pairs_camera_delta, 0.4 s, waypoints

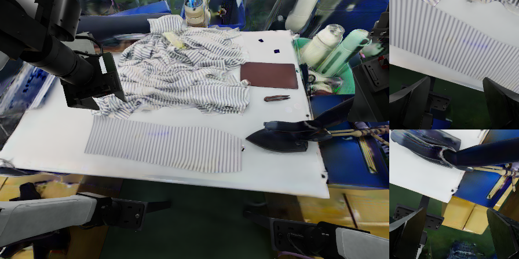R 365 -46 315, 2 7 100, 93 -37 1, 87. L -234 -78 423, -1 8 100, 96 -29 3, 75. Camera 566, -7 -41 -91

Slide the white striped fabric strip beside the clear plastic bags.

R: position x=-17 y=+1 z=+42 rotation rx=-7.0 ry=-5.6 rz=-24.4 | L: position x=+46 y=+13 z=+51 rotation rx=-3.2 ry=-7.7 rz=-22.6 grip=-8
